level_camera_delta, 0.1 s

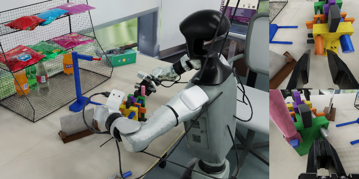R 2 639 1053, -63 35 -69, -74 0 67, 3. L -61 621 911, 21 58 79, 93 12 -33, 30. Camera 710, 0 49 87, 100 0 0

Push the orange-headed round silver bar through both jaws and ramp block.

R500500500500500500499 L501498502511501524501
